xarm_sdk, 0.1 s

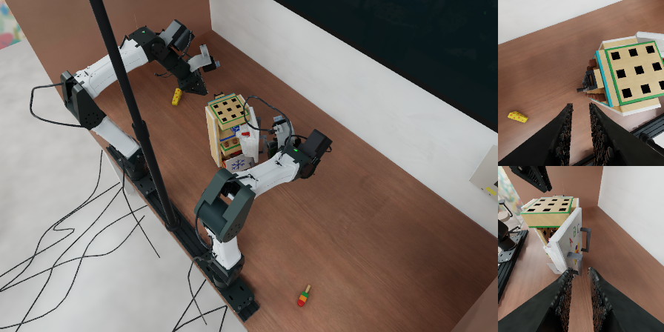R 339 -72 238, 21 89 -41, 97 -24 -2, 22. L 292 210 292, 49 -26 -83, -43 -90 2, 26. Camera -168 -549 1070, 38 44 -81, 76 -65 0
right.set_servo_cartesian([339.2, -72.4, 238.5, -177.3, -65.9, 73.5])
right.set_gripper_position(204)
left.set_servo_cartesian([292.3, 210.0, 291.8, 178.3, -33.6, -24.4])
left.set_gripper_position(238)

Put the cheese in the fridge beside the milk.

right.set_servo_cartesian([337.5, -71.4, 251.1, -181.6, -67.2, 78.5])
right.set_gripper_position(214)
left.set_servo_cartesian([293.2, 246.1, 283.0, 179.4, -34.0, -16.7])
left.set_gripper_position(328)
